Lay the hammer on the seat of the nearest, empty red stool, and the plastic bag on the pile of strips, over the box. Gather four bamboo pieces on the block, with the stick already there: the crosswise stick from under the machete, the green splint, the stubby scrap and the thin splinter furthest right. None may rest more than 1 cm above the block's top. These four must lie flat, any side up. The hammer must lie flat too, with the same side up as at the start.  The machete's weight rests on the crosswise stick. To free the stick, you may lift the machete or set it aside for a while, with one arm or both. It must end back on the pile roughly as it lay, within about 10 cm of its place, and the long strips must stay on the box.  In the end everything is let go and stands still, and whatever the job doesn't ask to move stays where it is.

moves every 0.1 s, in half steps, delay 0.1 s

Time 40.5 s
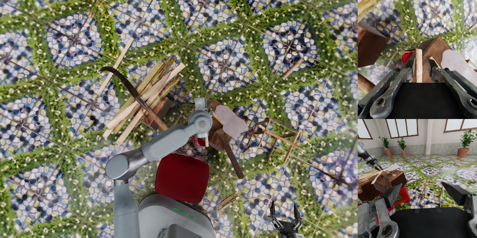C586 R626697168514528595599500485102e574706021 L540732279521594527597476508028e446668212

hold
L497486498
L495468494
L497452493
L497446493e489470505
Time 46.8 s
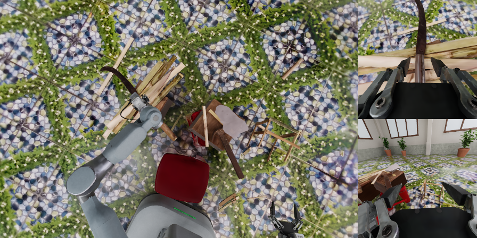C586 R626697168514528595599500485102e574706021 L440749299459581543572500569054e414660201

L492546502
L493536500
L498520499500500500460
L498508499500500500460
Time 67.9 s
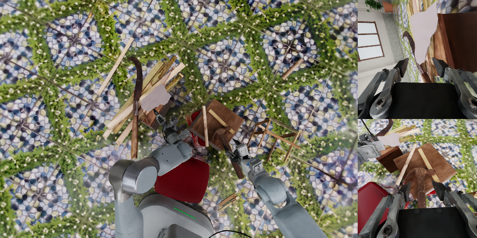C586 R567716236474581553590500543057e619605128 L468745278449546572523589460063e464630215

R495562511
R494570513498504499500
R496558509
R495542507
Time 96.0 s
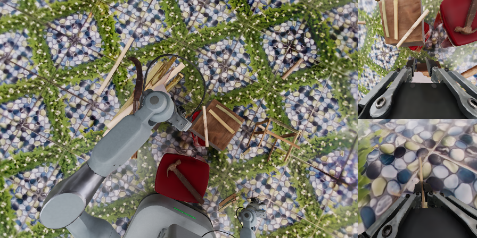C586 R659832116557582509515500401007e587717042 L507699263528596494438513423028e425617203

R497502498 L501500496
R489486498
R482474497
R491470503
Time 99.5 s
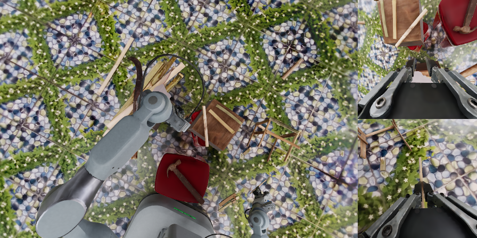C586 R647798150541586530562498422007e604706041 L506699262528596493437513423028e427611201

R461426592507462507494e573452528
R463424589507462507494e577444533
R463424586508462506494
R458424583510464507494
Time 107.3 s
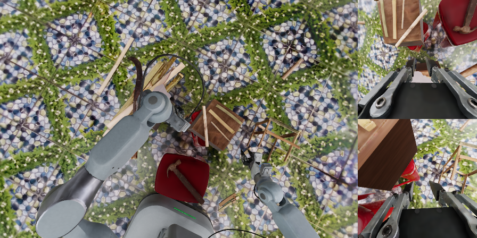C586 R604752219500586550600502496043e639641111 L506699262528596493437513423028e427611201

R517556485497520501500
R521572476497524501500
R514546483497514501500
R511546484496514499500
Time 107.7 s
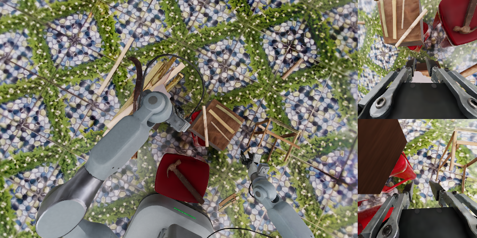C586 R608762216507587548598502482043e638647113 L506699262528596493437513423028e427611201

R520556485497520501500
R520570475497524501500e496556502
R516546484497516501500e498542496
R510544485498514503500
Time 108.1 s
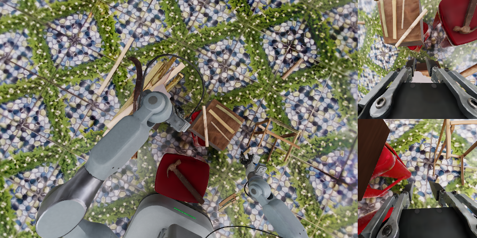C586 R612773212514588545595501469043e637654114 L506699262528596493437513423028e427611201

R522552486499522502500
R524570475496524499500
R512546486497514501500
R514544487499514502500e494538498
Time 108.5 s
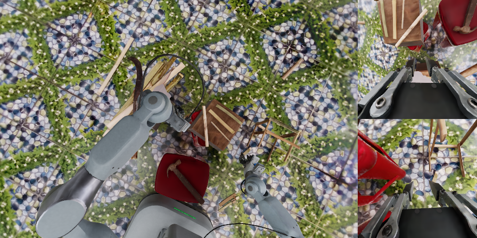C586 R616783209520589541590501456043e636661114 L506699262528596493437513423028e427611201

R520552485499522502500e489548498
R524568475497524501500
R514544487497514501500
R515544486497516501500
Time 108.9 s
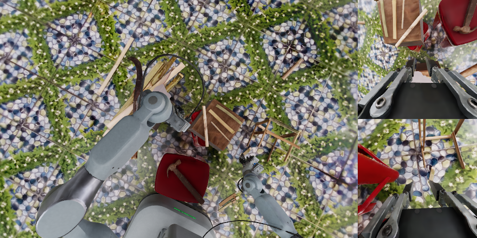C586 R621793205525589537583501444043e634668115 L506699262528596493437513423028e427611201

R520554485499522502500
R520566478497522501500
R517546485497516501500e486540495
R512534489499512502500e489534495
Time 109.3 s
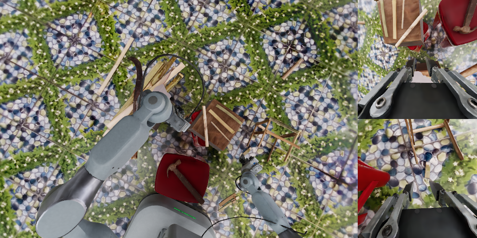C586 R625804201529590532574500433043e632675116 L506699262528596493437513423028e427611201

R511532491500512500500
R510534490500512500500
R505528493499508502500
R506522495499508502500
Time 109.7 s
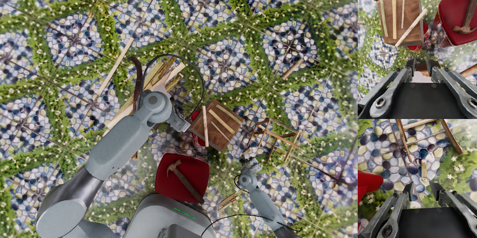C586 R628810199532590529568500427043e630680116 L506699262528596493437513423028e427611201

R504518498499506502500
R499516497500504500500
R501514496500504500500
R498516496499504502500
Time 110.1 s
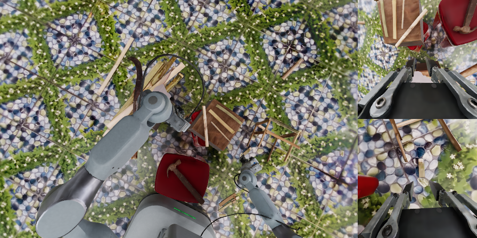C586 R630813198533590527565500424043e629682116 L506699262528596493437513423028e427611201

R501514498499506502500
R497510501
R496504502e497510493
R494502501e498508492
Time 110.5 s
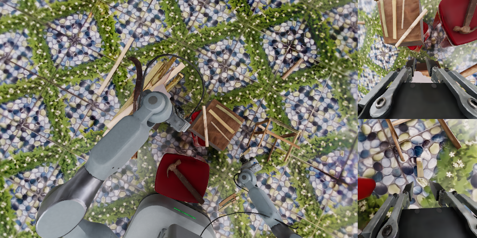C586 R630815197533591526563499422043e628683116 L506699262528596493437513423028e427611201

R496502499
hold
hold
hold
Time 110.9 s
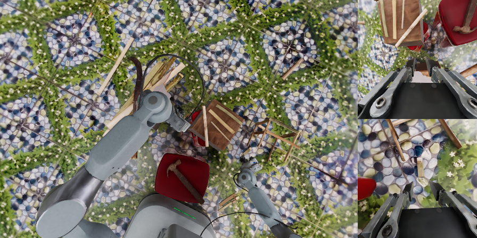C586 R630815198533591526562500422043e627685116 L506699262528596493437513423028e427611201

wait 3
R510518507500498500500
R521536515500496500500
R534552521500496500500
R540558523501496498500
R537548513
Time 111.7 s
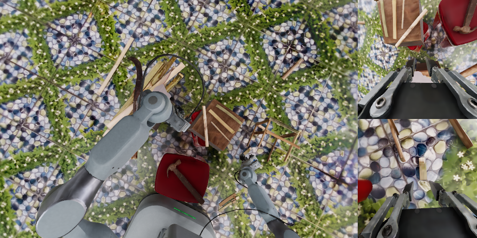C586 R633822202531591528565501424043e624688119 L506699262528596493437513423028e427611201

R527538507
R517528507
R513524506
R508514503498500499492
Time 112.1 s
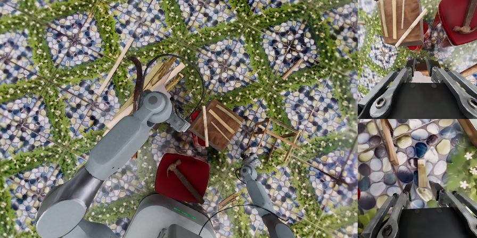C586 R637830204531591528565501424043e618693122 L506699262528596493437513423028e427611201

R506506499498500499492
R500500500500500500484e497508493
R500500500500500500484e500506493
R500502500500502500484
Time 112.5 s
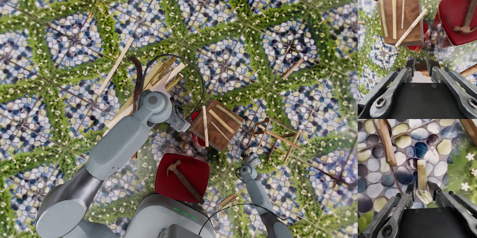C586 R638831204532591528566500425030e617695122 L506699262528596493437513423028e427611201

R502500501500500500484
R500500500500500500485
R500500500500500500492
R500500500500500500492
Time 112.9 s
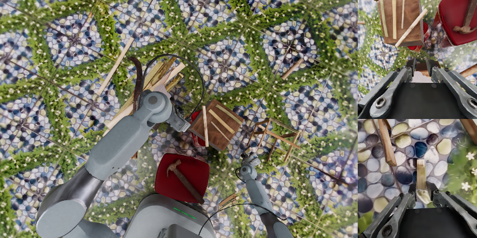C586 R638831204532591527565500424025e617695122 L506699262528596493437513423028e427611201

R496482495500500500492
R491464492
R486446495
R478438497
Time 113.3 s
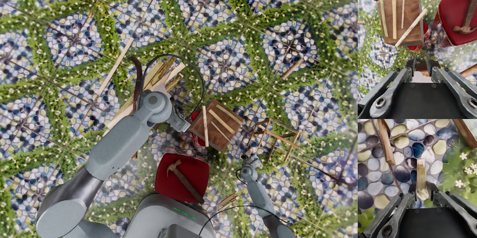C586 R638827201532591526565499424025e620692120 L506699262528596493437513423028e427611201

R482460502
R490484508
R495496507e499506494
R499496504
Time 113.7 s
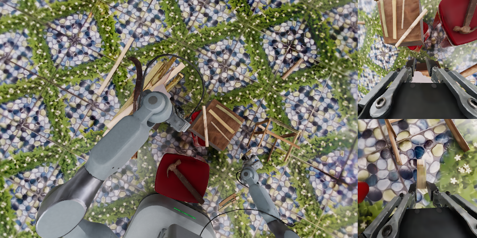C586 R635821201532591527566500424025e624688117 L506699262528596493437513423028e427611201

hold
hold
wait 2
R492474504500490500490
R483448507500482500490
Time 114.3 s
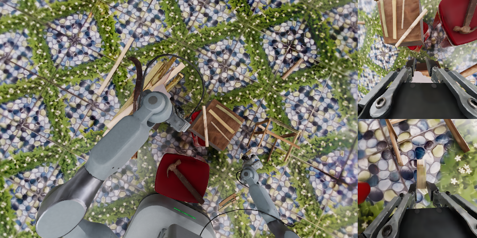C586 R635820201531591528566500425025e625688116 L506699262528596493437513423028e427611201

R473414515502472501490
R460398519502464501490
R456390521502460501490
R452390520502460501490e532450457
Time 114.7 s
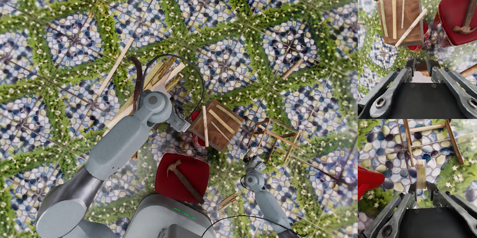C586 R630803203525591533580500440025e633678111 L506699262528596493437513423028e427611201

R453390519502462501490e529458454
R454390521503462502490
R452386528506460502490
R454388524504462501490
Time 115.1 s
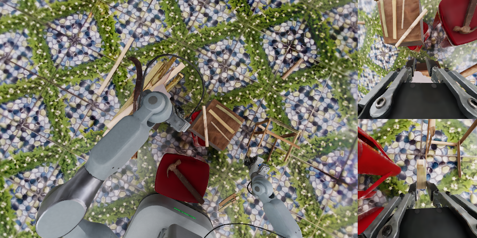C586 R622782206514591539594500465025e638667103 L506699262528596493437513423028e427611201

R451392522504462501490
R451392525506462502490
R451394525507464500490
R452392528508464498490
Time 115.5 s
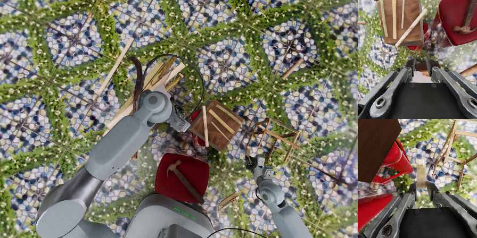C586 R612761210502590544600502492025e641657099 L506699262528596493437513423028e427611201

R444396532509462501490
R445398535511464502490e502444504
R442408535512464501490e498438520
R436420536508462498490
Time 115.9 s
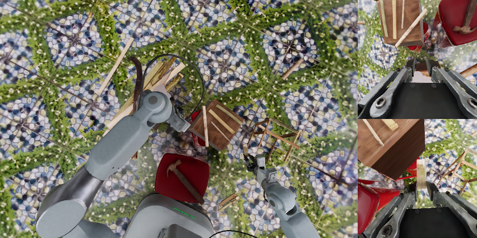C586 R601741215488587548598503519025e642648099 L506699262528596493437513423028e427611201

R436442533504466498490
R443454533502470497490e482446554
R455468527499476497490e480448550
R454474531499476494490
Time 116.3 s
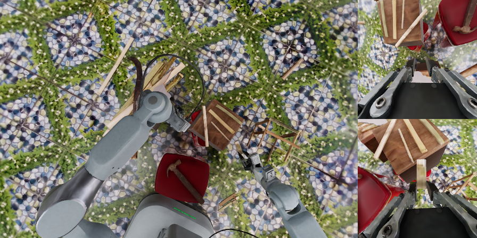C586 R587730221477586546591502542025e639638108 L506699262528596493437513423028e427611201

R449478535499474494490
R448482532498476496490
R451488532496478495490e461454568
R447494534495476494490e448446578
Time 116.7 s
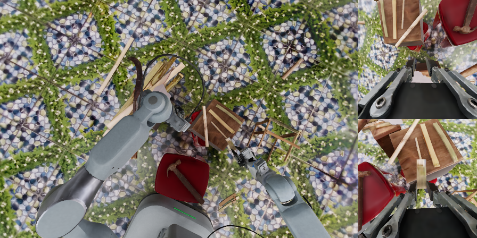C586 R576726227471587540582501557025e634631119 L506699262528596493437513423028e427611201

R450494534496478492490
R459514535496480492490
R457530531495482494490
R471528521495488497490e452478552
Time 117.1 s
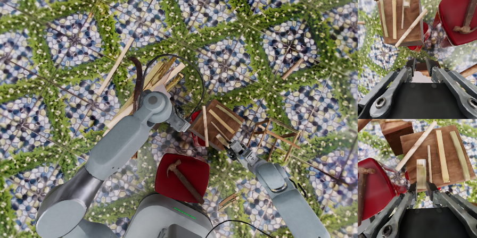C586 R565727233469590531571500570025e625625132 L506699262528596493437513423028e427611201

R493526510e467474531
R510528507
R506520502501502498514
R498508499500500500513e494494505
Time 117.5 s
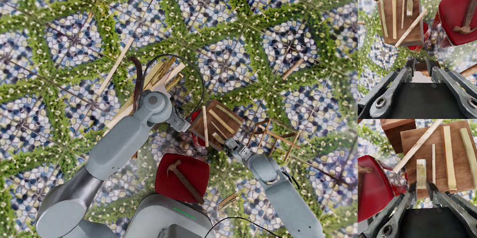C586 R563733235470591529569500572026e619623139 L506699262528596493437513423028e427611201

R497500501500500500510e492490504
hold
hold
hold
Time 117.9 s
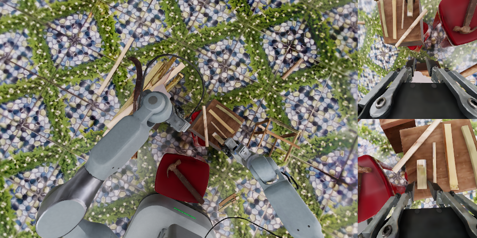C586 R563734234469591529569500572036e619622139 L506699262528596493437513423028e427611201

hold
R502482497
R507468493
R510456490
R510454490e486444485
R503470495e482454495
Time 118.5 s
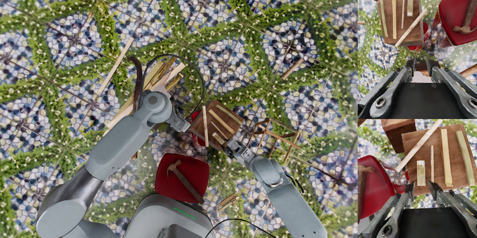C586 R564727233469591529569500572036e619618137 L506699262528596493437513423028e427611201

R506492499
R501504496
R498502496
hold
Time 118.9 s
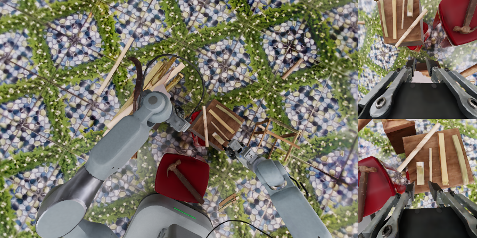C586 R565725233470591529569500572036e617613136 L506699262528596493437513423028e427611201

hold
hold
hold
R505482496
R508462491
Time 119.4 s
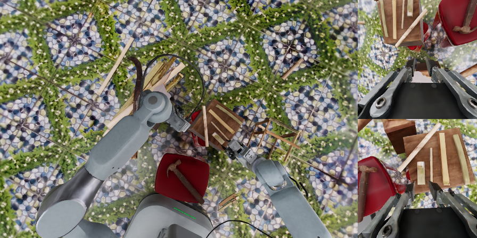C586 R564724232470591529569500572036e617612136 L506699262528596493437513423028e427611201

R520438482e493444468
R524424473e491432457
R532422464
R533426455
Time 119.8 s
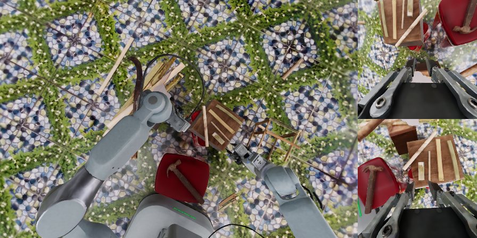C586 R568712228469591529569500572036e616603129 L506699262528596493437513423028e427611201

R534438448
R530446446e493444437
R517472465e485458465
R510490490
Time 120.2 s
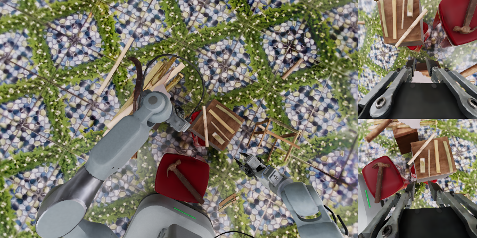C586 R574700219469590529569500572036e618594117 L506699262528596493437513423028e427611201

R499502497
hold
hold
hold
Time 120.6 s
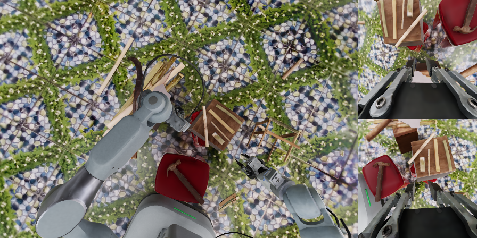C586 R574699218470591529569500572036e617592116 L506699262528596493437513423028e427611201

hold
hold
hold
hold
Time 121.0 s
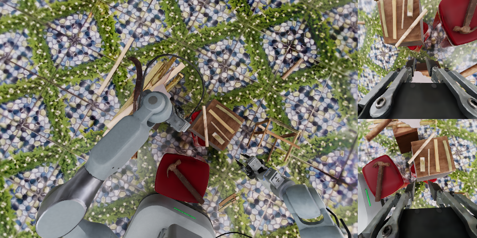C586 R574699218470591529569500572036e617592116 L506699262528596493437513423028e427611201

hold
hold
hold
hold
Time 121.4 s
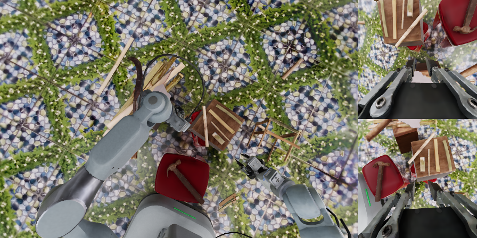C586 R574699218470591529569500572036e617592116 L506699262528596493437513423028e427611201

hold
hold
hold
hold
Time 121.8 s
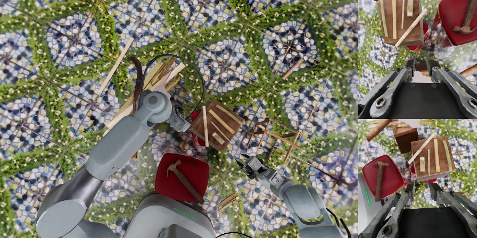C586 R574699218470591529569500572036e617592116 L506699262528596493437513423028e427611201

done
